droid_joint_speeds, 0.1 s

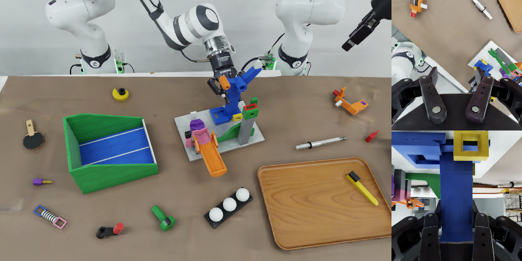R joints 34 14 35 -131 -106 128 -45, 332 121 91, 84 28 -47, -32 95 0, 40. L joints -17 -35 16 -125 -7 84 -51, 333 421 341, -12 -28 -95, 80 -59 7, 64. Camera 1030 -45 896, -58 3 -82, 2 100 2

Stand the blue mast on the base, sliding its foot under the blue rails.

[-0.02, -0.04, -0.01, -0.04, -0.02, 0.04, 0.02, 1.00, 0.00, 0.00, 0.00, 0.00, 0.00, 0.00, 0.00, 0.26]
